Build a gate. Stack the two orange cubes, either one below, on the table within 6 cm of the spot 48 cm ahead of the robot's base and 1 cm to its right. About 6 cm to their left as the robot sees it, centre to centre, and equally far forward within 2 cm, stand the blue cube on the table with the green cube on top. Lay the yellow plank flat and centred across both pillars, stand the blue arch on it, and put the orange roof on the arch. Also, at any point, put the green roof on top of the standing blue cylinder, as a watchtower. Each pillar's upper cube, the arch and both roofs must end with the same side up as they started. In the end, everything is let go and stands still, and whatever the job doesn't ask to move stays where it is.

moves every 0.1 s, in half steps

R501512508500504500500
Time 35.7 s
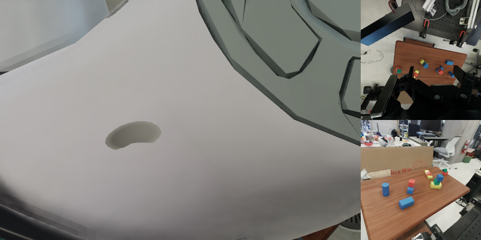C562 R495606277490598514416484552087e392516226

R504524514498508498500
R508556535496518498500
R514586555494528497500
R518616574492538497493
R520636586492544497493
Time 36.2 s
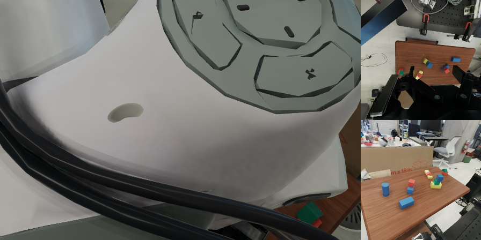C562 R496615282493599512422487561086e395516229

R522646592492548497488
R524650592490550497494
R524650590490552497489
R526648590490552499494
R528648591490552499486
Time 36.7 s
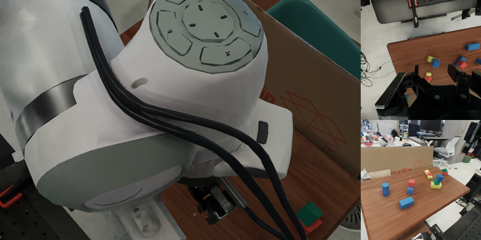C562 R499645300499600507445494583068e411518247

R530648591490550499492
R534640589490548499486
R536632587490546501493
R534604569492536501495
R530578555494528501500
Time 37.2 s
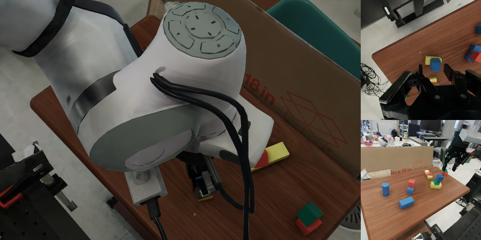C562 R501668314499600500468499595053e425526266

R526544535498518500500
R521520522500512500500
R516504514502508500500
R511498511502506498500
R509498509
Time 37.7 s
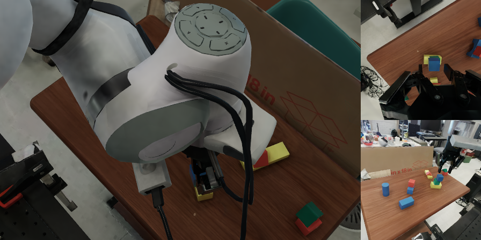C562 R503672317499600499473500596053e429529270

R507500507
R505502508
R505502506
R502504504
R502504502
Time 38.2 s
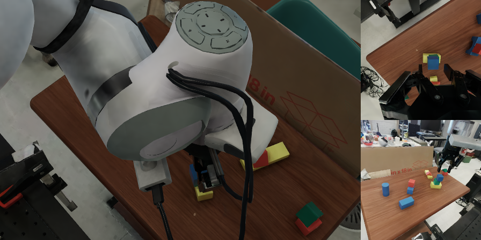C562 R504672317500600500475500597053e429530271

hold
hold
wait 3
R509520507
R518542516
R511558513
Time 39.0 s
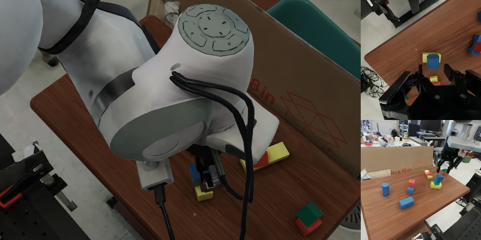C562 R505674318500600500475500597053e430531272

R501570506
R496554502
R496532502
R498510504
R500498504
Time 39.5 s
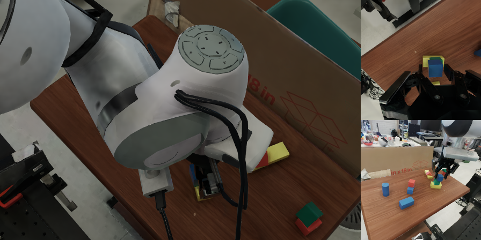C562 R505683318500600499476501597053e434535277

R500496502
hold
R498498496500498502460
R498498496500500502460
R498498496500500502460
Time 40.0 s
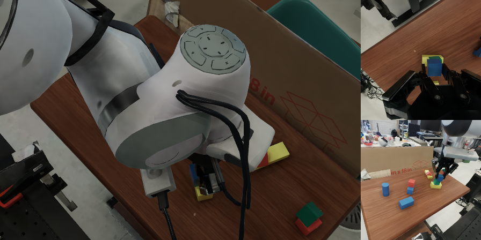C562 R505683319500600500475500597036e434535276

R496498498500500502460
R496498498500500502468
R496498498500500502471
R496498498500500502471
R496498498500500500471
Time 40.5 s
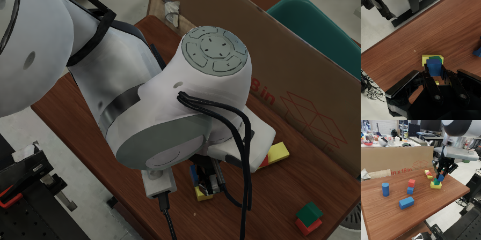C562 R505683319500600500474500597029e434535276

R496498498
R496498498
R496498498
R496498498
R489482493
R483468488
R481454490
R481444492498498500490
R462452502498486500490
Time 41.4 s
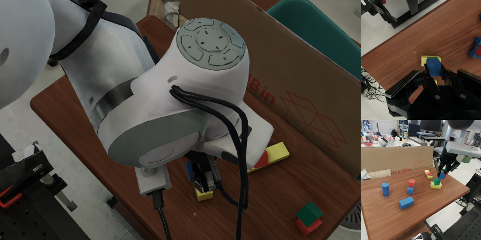C562 R503678319499600501475498597029e432532273

R445466510496476498490
R410496522496458498490
R383520533496446498490
R374560540498442496490
R380592539499442494490
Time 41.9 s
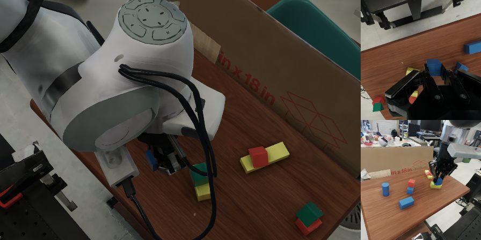C562 R487677324497600500453498588029e425529272

R413594530499454494490
R446590522499464494490
R483562514499478494490
R505538508499488494490
R515522506501492494490
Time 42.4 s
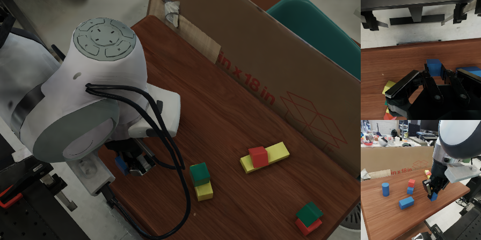C562 R472689327497600499435498576029e427532278

R517512508501494494490
R517510508501496494490
R517512508501498494490
R515512506
R510512503
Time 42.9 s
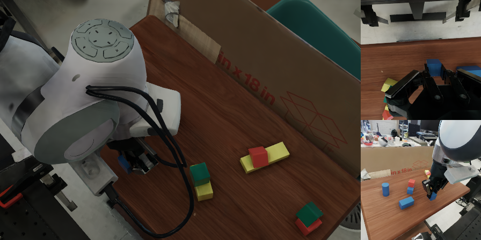C562 R474690328499600500434499575029e427533279

R508508501
R506504501
hold
hold
R498496500
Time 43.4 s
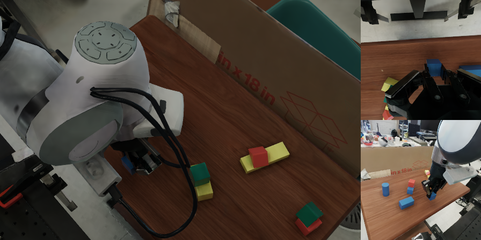C562 R475691328500600500434500575029e428534280

R496498500
R496498498
R496498498
R496498498
R496498498
R498498498
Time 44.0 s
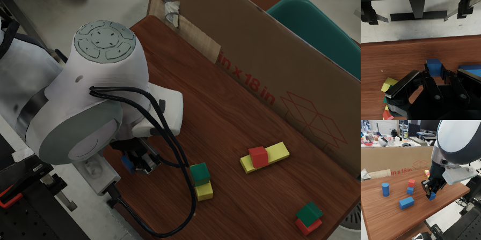C562 R475691329500600500434500575029e428534280

R498498498
R498498496
R498498496
R498498498
R498498498
hold
R498512500
R500526502
R500538502
R502548504
R503542508
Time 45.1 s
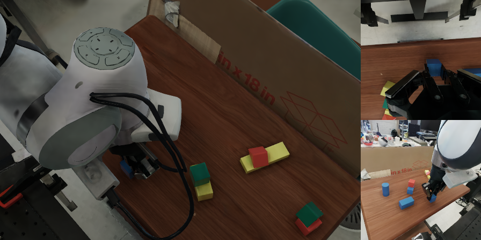C562 R474694327500600499434500575029e429535281

R505532510
R506520513
R508512517
R508510517
R506510515
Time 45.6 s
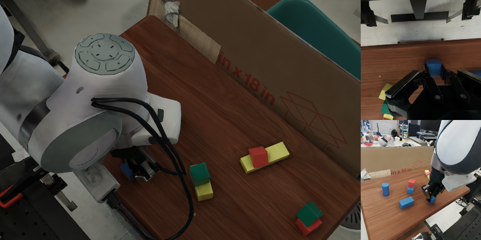C562 R474696327500600499434501575029e430537283

R505510511502500500521
R503510508500500500521
R502506504500500502521
R502502502500500502513
R500500500500500502505
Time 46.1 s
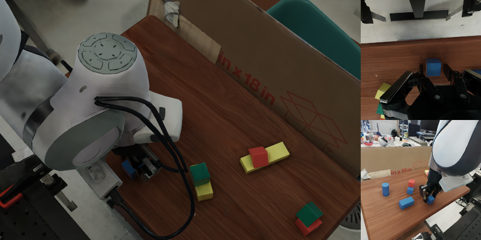C562 R475698329500600500434500575049e431539284

hold
R500498496
R500498496
R500496496
R498496498
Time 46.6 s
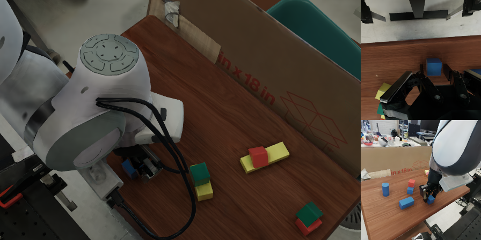C562 R475698329500600500434500575049e431539284

R498496498
R498496498
R491474491
R486450485
R491414493500508500500
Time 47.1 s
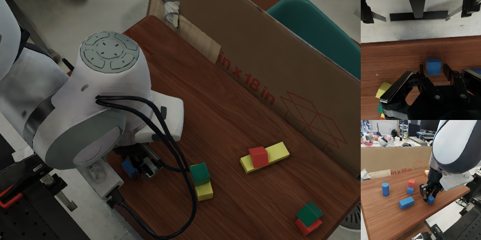C562 R475696329499600500434500575049e430537283

R496382502500516500500
R511384529500538498500
R520400554500558498500
R531440581498576498506
R543476600498588500506
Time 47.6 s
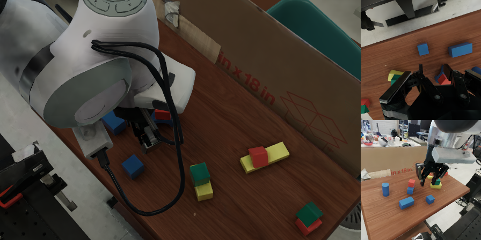C562 R478679336499600501452498588051e423530277

R552502603496588500507
R557518600494586501500
R553528581494568499500
R545528563494552497500
R530524539494532497500
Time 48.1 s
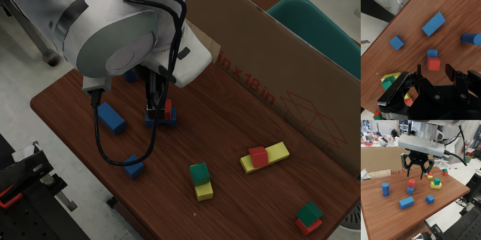C562 R486678352498600502496498600058e424537286

R518516520494520499500
R511510509496512498500
R508504503496508498500
R506504501496508496500
R504504502496506496500
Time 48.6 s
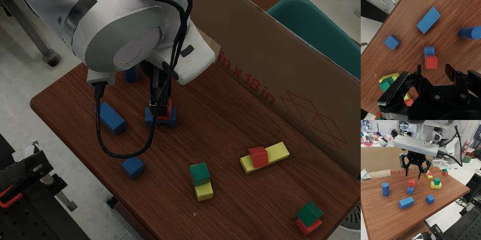C562 R488679355499600501503499600058e425539289

R502504502496504498500
R502504502
R504502500
R504502498
hold
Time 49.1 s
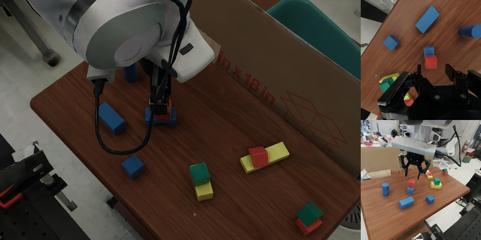C562 R488680355499600500505500600058e424540290

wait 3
R505518506
R509540511
R505558506
R500568500
R498552502
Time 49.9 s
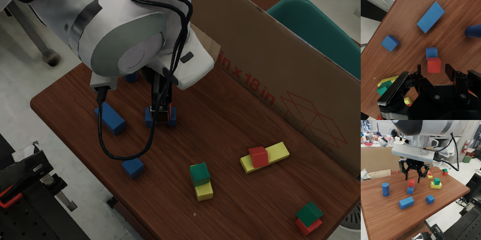C562 R488687354499600497504503600058e426544293

R501532506506502497500
R503514512508502497500
R504502514508502499500
R503500512508502499500
R501500512508502499500
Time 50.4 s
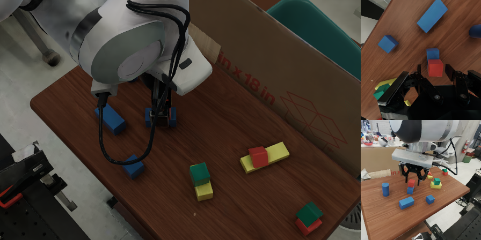C562 R488690354500600498505503600058e426546295

R501502508506502499460
R500502502504500502460
R500502498502500502460
R500502496502500500460
R500502496500498500463
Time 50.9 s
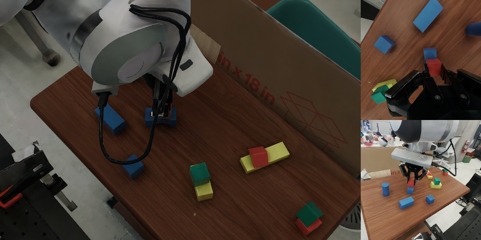C562 R489690355500600500506500600029e427546294

R496502496500498500470
R496502496500496500471
R496502496500498500471
R496502496
R496502496
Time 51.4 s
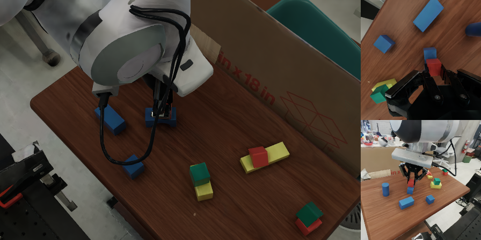C562 R489690355500600500506500600029e427546294

R496502496
R496502496
R491478489
R484456482
R484450480498496500490
R486446479
R489456453498476500490
R488470425498460500490
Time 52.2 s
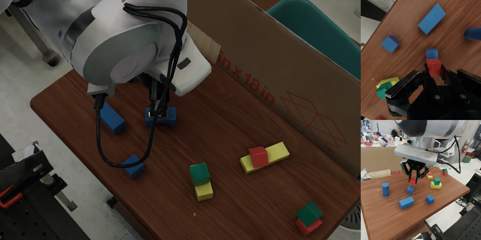C562 R487686352499600501500499600029e426541290

R487480377496432498490
R487484343498412498490
R483484329498406498490
R480480331500406500490
R480486371500424500490
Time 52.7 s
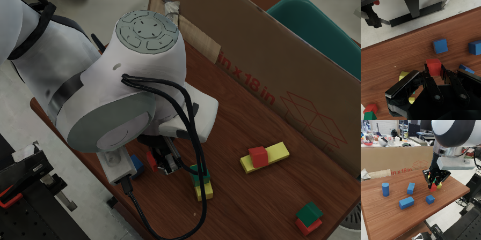C562 R486687325499600499451500587029e429535280

R482496409502442498490
R487512455502464498490
R492528485500480498490
R498522498500490498490
R504514504500494498490
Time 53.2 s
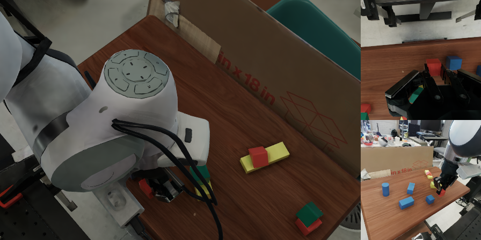C562 R484690317499600500435499576029e431533276

R508506503
R510500501
R510498501
R510498501
R508498501
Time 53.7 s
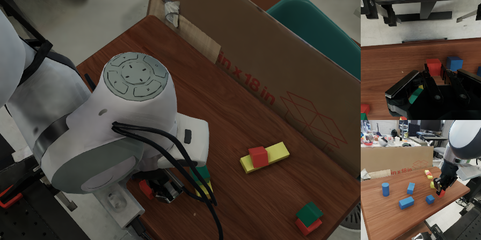C562 R484691317499600500434499575029e431534276

R508498503
R506500503
hold
hold
hold
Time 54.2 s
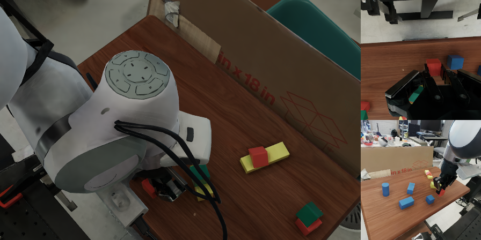C562 R485691317500600500433500575029e431534276

hold
hold
hold
hold
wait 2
R498512500
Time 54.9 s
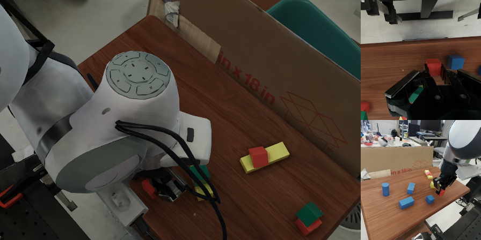C562 R485691317500600500434500575029e432534276

R500524502
R500534502
R502540502
R504532504
R506520503
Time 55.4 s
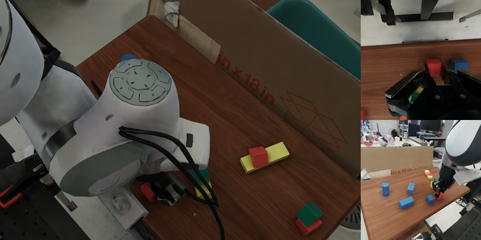C562 R484696317499600499434500575029e434537278

R506510503
R506502503
R504500504
R504500504
R502500502502500498520
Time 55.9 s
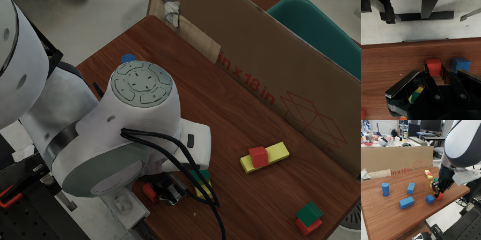C562 R485697317499600499434500575029e435538279

R500502500502500500520
R500502500500500500520
R498500498500500500513
R498500500500500500505
hold
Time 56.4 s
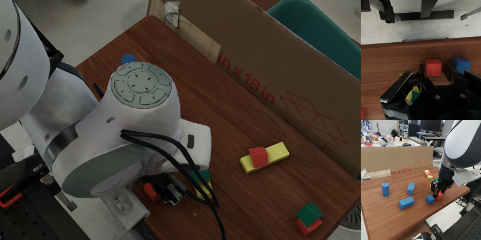C562 R485697317500600500434500575049e435538279

hold
hold
hold
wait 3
R493484493
R486470485
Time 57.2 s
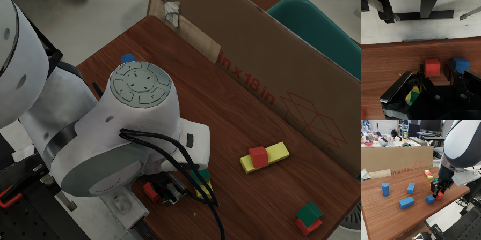C562 R485697318500600500434500575049e435538279

R488448485
R490428485
R506408485
R518398484
R557400474498502502500
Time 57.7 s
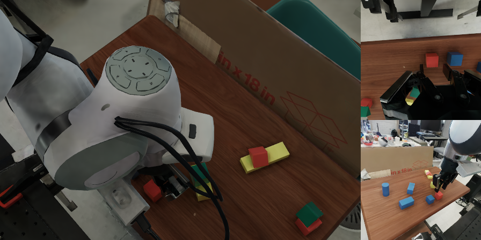C562 R487687318501600501434500575049e431532275

R591408466
R630432460496502502500
R658454457494504505500
R674478455494504505500
R683498458494504505500
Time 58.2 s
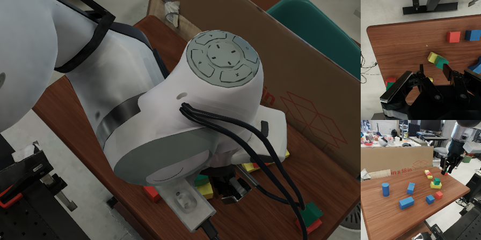C562 R508675312502600502436500577049e432531269

R685518464494504505500
R686532468497504506500
R676542473497504506500
R668548476497504506500
R635544483496504504500
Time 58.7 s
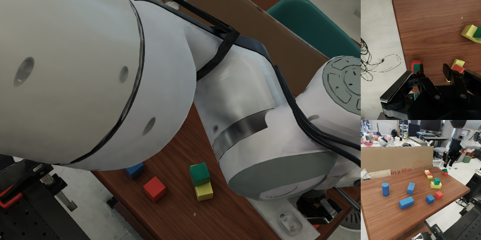C562 R542679305502600501438501579049e449545272

R604536491498504504500
R564524497
R536510500
R520500500
R512494497
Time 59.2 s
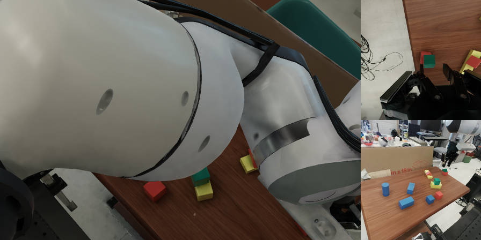C562 R551683305502600500439501579049e455554273

R508494495499500506500
R507496493
R505500493
R504502496
hold
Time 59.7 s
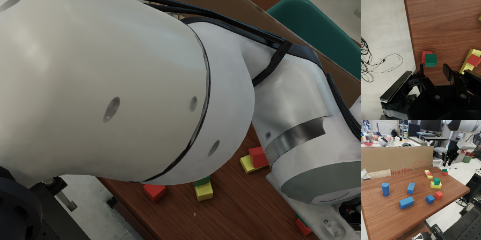C562 R552682304499600500439499580049e456555272

hold
hold
hold
hold
hold
hold
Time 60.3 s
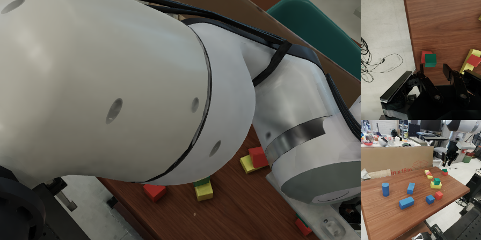C562 R552683305499600500439499579049e456555272

hold
hold
R506516501
R513536505
R506552503
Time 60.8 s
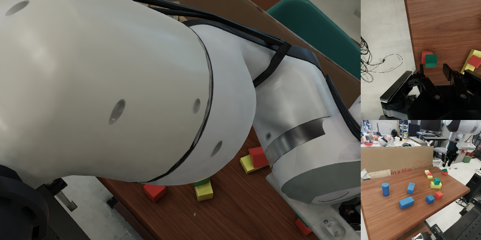C562 R552683304499600500439500579049e457556273

R500564500
R500550500
R506532503
R511514505504502496500
R513504507504502496500
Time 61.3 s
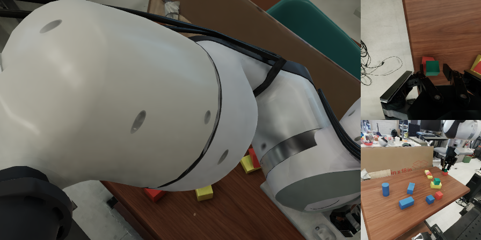C562 R551691304497600498438500579049e459560274

R513502507504502496500
R511502507504502496500
R509504505504502496460
R504506504504502498460
R500506502502502498460
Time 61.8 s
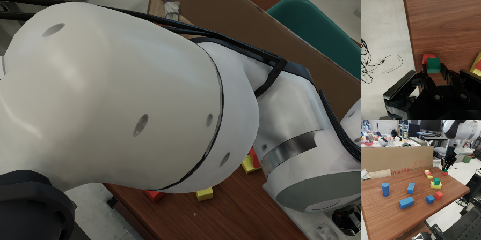C562 R552691304499600499439500579037e459560273

R498504502502502500463
R496502502502502500471
R496502500500502500471
R496502500500500500471
R496502500
R496502500
R496502500
R496502500
R487478495
R479456492
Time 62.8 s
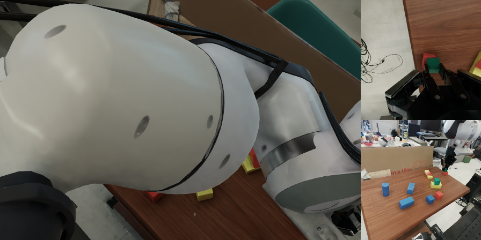C562 R553691304500600500439500579029e458559273

R468422503
R459390515
R434392543498502500490
R406410565
R376440584496506504490
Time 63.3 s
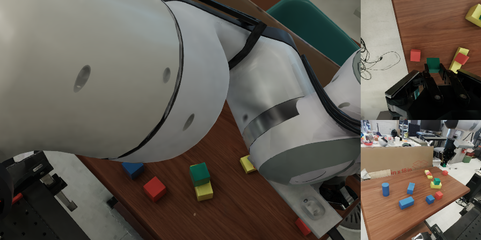C562 R545679314501600502439499579029e452551275

R359464594494506505490
R356478598494508503490
R362482600494508501490
R366482599494508499490
R370480599496506496490
